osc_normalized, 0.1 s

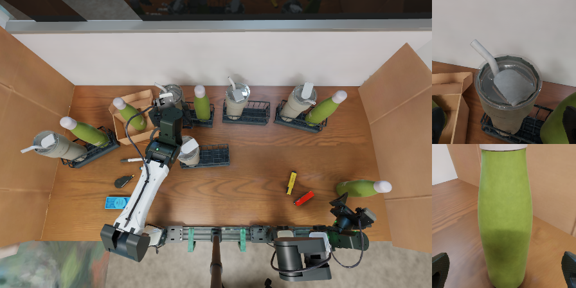R 134 -555 160, 71 -68 -21, -69 -72 -1, 90. L 487 175 313, 88 21 -42, 23 -97 0, 90. Camera 149 2 981, 27 0 -96, 0 -100 0

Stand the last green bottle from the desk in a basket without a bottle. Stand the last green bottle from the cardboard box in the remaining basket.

[0.000, 0.000, 0.000, 0.000, 0.000, 0.000, -1.00, -0.014, 0.118, -0.052, 0.005, -0.004, -0.013, -1.00]
